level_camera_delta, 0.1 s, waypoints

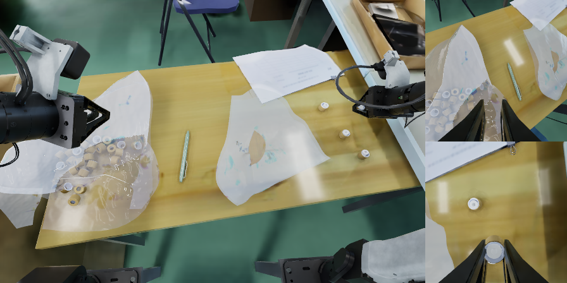R 386 467 336, -14 88 45, 99 13 7, 20. L -182 321 211, 34 76 56, 92 -16 -35, 20. Camera 551, 2 89 45, 100 -3 0

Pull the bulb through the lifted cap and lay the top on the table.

R427481475516459515480 L555517510520524486499
